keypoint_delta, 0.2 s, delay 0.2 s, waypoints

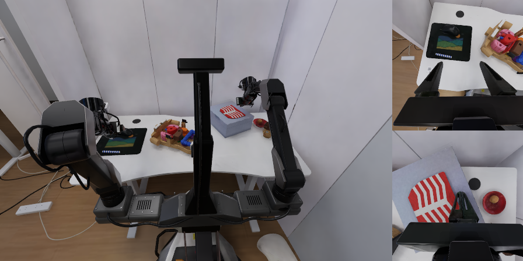R 300 527 965, -4 77 64, 100 1 5, 0. L -373 449 592, -13 66 74, 98 -1 18, 81. Camera 673, 0 61 80, 100 0 0

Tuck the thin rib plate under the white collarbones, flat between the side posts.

R501512500500500499500499499 L500500500503499501495499499
